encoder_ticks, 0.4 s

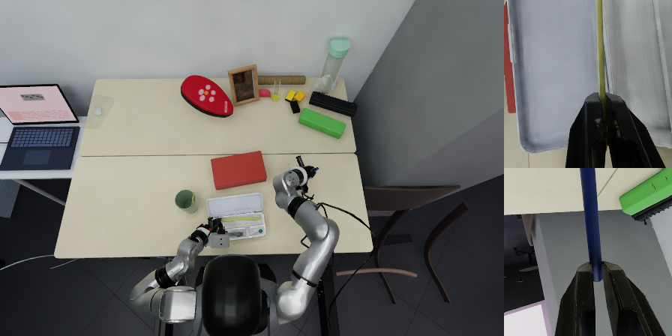R joints -112 -51 121 6 -12 45 71, 391 -241 179, 44 -66 -62, 89 39 22, 8. L joints -10 49 -34 -49 39 40 -45, 244 72 61, 64 -45 -63, -70 -1 -71, 3. Camera 73 -30 1009, 36 -1 -93, 1 -100 1
774,1473,3421,2121,1915,2562,2852,8,1932,2604,1656,1488,2497,2499,1539,3

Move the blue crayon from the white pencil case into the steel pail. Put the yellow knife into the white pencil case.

774,1473,3421,2121,1915,2562,2852,0,1948,2570,1644,1487,2537,2510,1521,0
